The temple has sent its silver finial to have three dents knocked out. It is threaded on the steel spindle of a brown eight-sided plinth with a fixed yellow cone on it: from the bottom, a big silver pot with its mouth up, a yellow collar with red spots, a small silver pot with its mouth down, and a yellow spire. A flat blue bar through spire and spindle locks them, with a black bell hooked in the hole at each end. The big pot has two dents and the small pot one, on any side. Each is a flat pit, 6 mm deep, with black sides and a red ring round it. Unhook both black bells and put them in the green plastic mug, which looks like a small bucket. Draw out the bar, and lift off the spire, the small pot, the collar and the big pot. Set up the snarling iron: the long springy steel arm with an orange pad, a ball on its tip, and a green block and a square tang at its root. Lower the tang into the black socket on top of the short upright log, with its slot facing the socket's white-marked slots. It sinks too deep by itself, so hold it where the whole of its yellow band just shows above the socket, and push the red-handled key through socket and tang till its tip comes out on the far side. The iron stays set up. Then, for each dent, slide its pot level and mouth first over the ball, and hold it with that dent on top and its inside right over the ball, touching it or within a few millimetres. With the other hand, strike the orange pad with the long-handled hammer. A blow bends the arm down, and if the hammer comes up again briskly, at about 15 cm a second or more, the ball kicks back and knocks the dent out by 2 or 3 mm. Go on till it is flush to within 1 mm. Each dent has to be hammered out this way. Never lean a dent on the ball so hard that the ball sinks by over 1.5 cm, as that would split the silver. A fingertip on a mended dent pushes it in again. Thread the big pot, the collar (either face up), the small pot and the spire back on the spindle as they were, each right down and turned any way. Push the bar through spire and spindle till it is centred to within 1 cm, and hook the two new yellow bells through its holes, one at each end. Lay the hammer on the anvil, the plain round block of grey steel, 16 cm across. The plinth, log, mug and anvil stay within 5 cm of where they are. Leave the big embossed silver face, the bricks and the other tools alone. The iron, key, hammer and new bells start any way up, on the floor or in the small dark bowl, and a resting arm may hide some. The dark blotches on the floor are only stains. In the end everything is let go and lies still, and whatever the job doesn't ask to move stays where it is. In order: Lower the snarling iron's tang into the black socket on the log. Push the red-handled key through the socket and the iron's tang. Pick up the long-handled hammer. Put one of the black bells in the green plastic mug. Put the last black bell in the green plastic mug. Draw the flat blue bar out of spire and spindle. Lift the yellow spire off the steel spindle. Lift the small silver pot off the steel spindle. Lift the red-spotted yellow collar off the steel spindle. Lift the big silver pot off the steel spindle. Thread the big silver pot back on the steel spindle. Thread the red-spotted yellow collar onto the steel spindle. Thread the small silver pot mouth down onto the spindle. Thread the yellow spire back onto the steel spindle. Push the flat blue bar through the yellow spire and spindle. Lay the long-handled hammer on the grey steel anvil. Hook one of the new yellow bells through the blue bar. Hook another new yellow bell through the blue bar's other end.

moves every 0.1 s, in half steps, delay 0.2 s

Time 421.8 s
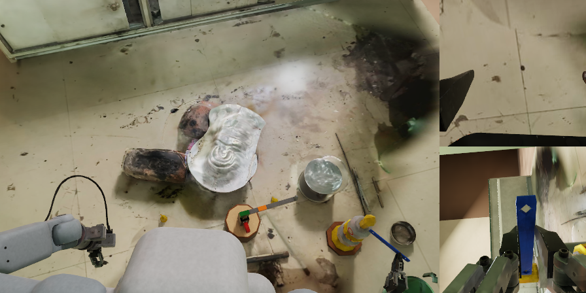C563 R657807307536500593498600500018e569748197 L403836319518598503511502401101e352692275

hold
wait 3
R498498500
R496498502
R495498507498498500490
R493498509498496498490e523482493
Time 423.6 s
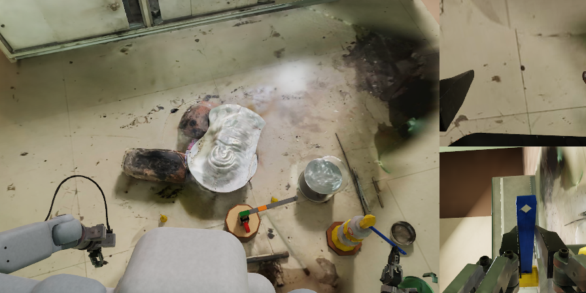C563 R654807312536500593499600500018e576746198 L403836319518598503511502401101e352692275

R496500502
hold
R489500509
R484500516
R475498527
R469498532
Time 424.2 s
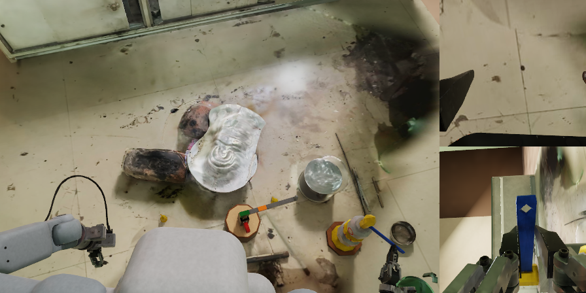C563 R652807314536500593499600500018e575747198 L403836319518598503511502401101e352692275

R466498534
R466498534
R466498534
R466498534
R473498529
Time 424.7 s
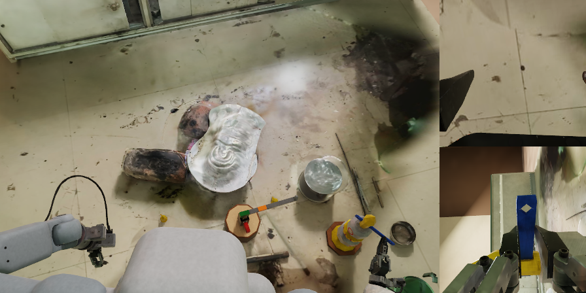C563 R645807321536501593499600500018e572749199 L403836319518598503511502401101e352692275

R477498525
R487498514
R495498507
R500498502500500500515
R500498502500500500515
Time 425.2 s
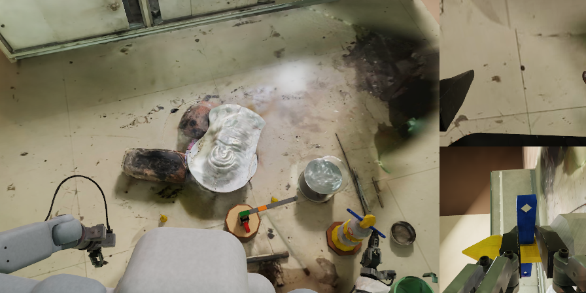C563 R640807326536500593499600500018e570750199 L403836319518598503511502401101e352692275

R500498502500500500513
R500500500500500500505
hold
hold
hold
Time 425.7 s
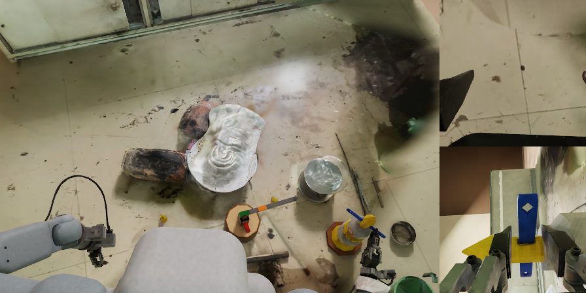C563 R640807326536501593499600500032e569750199 L403836319518598503511502401101e352692275

R494500485
R489500471
R457516457486496504538
R426526450475492507538
R397534465463486510527
R382540487455482511509e503430441
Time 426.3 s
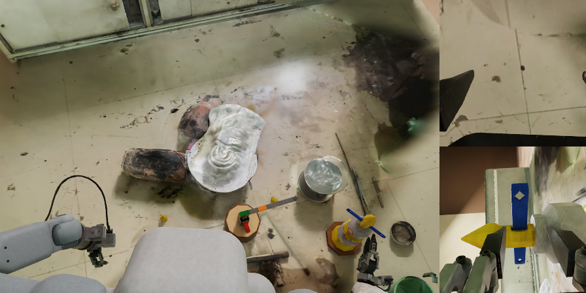C563 R633811318534510594497600491061e568744193 L403836319518598503511502401101e352692275

R375534498457480511500e515436456
R375534498457480513500
R377536498455480513500
R375534500455480511500
R375534500455480511500
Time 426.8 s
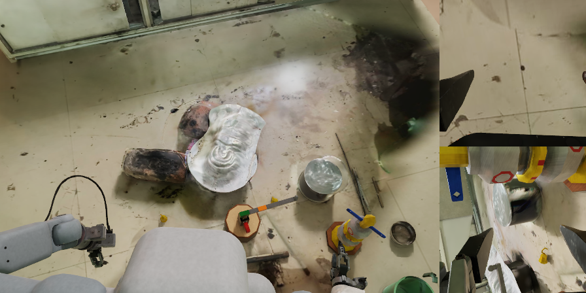C563 R603824315517552584491585448069e569732183 L403836319518598503511502401101e352692275

R375536498455480513500
R377536500457482513500e524532533
R377536502457482513500e522552548
R377536502457482513500
R380536504457480513500
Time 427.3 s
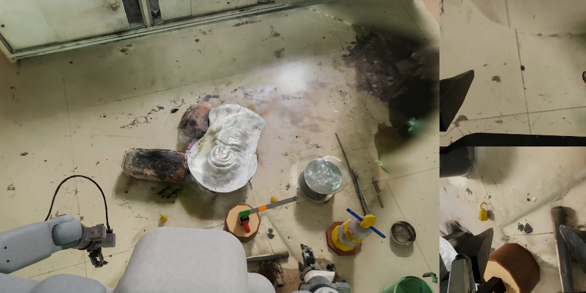C563 R572837311498584554494554416069e576736189 L403836319518598503511502401101e352692275

R377538502455480513500
R383540501455482511500
R389542501457482511500
R393542498459484513500
R425532499471490507500
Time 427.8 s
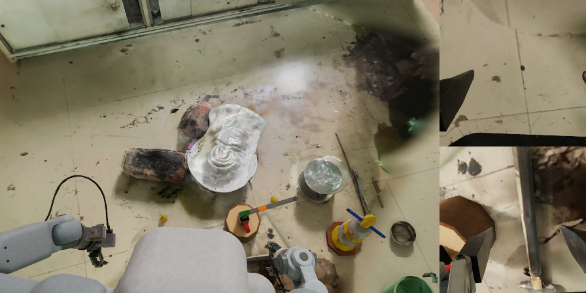C563 R542847309482597513505514401069e578753211 L403836319518598503511502401101e352692275

R454522499482492504500
R481512496490496501500e510506531
R494506499e516498512
R506504497
R502504496
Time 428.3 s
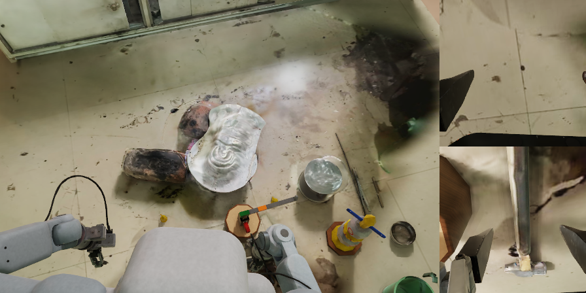C563 R531851309478597497510499401069e576762227 L403836319518598503511502401101e352692275

R502502496
R502502496
R502502498
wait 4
R500514500500500500483
R498526502500500500483
R494544503500498502488
R491556505e504504520
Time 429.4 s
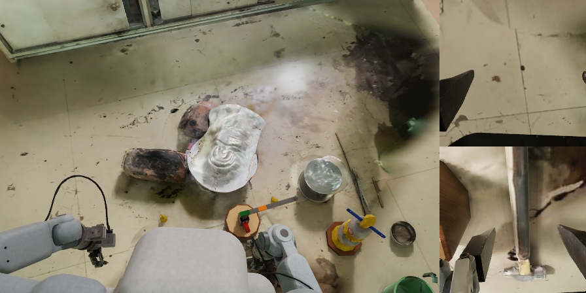C563 R531854309478597497510499401056e576762228 L403836319518598503511502401101e352692275

R490556499e504504522
R494548499
R492538499
R488530499
R492516501
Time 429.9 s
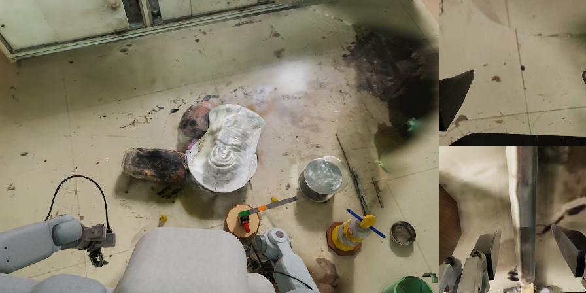C563 R529866309477597497511499401053e576764231 L403836319518598503511502401101e352692275

R496504502
R498500504502500500460
R498500504502500500460
R496500502500500500460
R498500500500500500475
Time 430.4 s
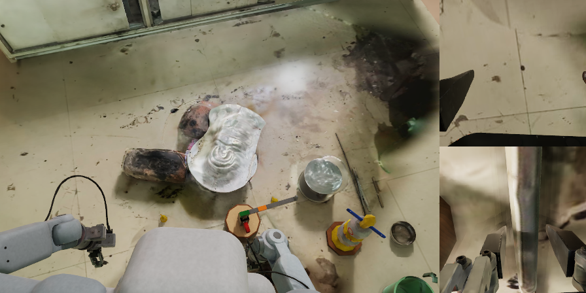C563 R529868310477597497511500401026e574764231 L403836319518598503511502401101e352692275

R498500500500500500475
R498500500500500500475
R498484500
R500468500
R500440504
R503422506e538482498
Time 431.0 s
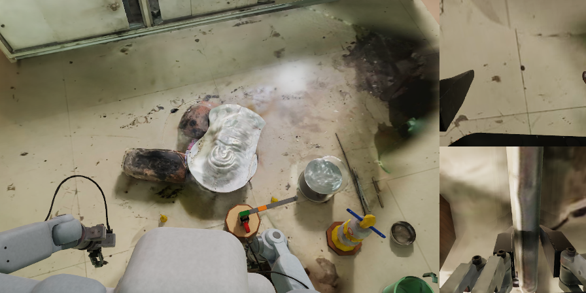C563 R528866309477597496511499401026e576764231 L403836319518598503511502401101e352692275

R499408512e545480503
R497402512502500500490
R493392529504506502490
R493388541504508502490
R494386551504510500490e547486555
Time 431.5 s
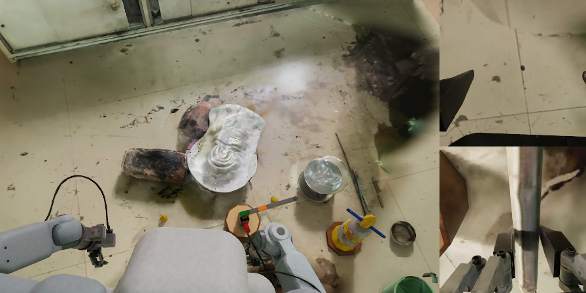C563 R528844309478597495509497400026e584760233 L403836319518598503511502401101e352692275

R492384555504512500490e571472576
R503388558506512499490
R505392562504512500490
R526408571504514498490e582432599
R546420583504514498490
